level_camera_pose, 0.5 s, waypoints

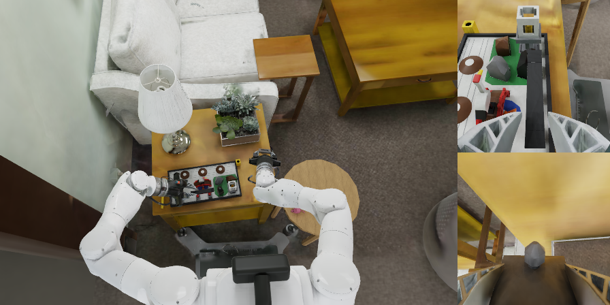R 166 1365 604, 9 59 80, -99 0 11, 58. L -165 1320 389, 70 71 11, 16 0 -99, 23. Camera 1433, -1 92 40, 100 1 0
R541841401509559580401500511058 L459830347570571511516500401023

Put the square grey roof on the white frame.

R542838401509559580401500511047
